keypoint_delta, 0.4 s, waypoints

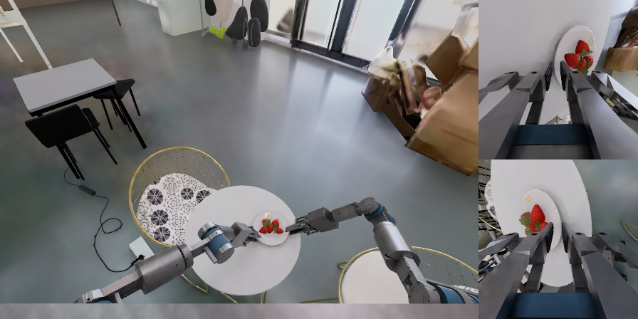R 215 908 479, -54 82 19, 78 57 -26, 16. L 66 911 449, 46 82 35, 64 -57 51, 15. Base. Camera 940, 0 71 71, 100 1 0

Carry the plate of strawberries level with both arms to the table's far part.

R495509498502502495495497498 L506504500503498502497503497 B500500500
